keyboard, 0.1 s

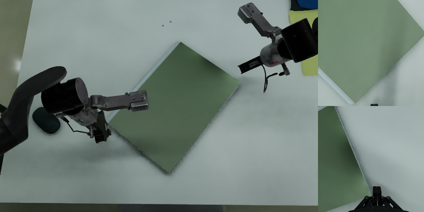R 225 802 404, -24 94 24, 88 11 46, 0. L -178 806 208, 16 98 -6, 17 -9 -98, 0. Camera 864, -4 94 34, 100 4 0

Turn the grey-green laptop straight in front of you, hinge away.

R> w1 L> d1 f1 s1 k1
